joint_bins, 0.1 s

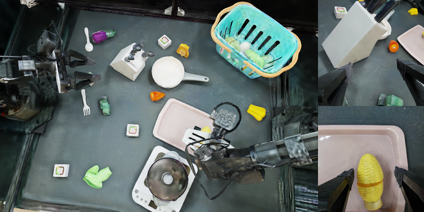R joints 21 16 23 -23 72 142, -36 -156 33, 47 -16 -87, -31 -95 1, 56. L joints 25 -44 82 6 -16 -25, 108 223 125, 35 -85 -40, -81 -49 33, 62. Camera -139 -1 699, 26 2 -96, 12 -99 1

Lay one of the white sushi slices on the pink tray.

124 118 126 126 133 110 254 128 128 128 128 128 128 255
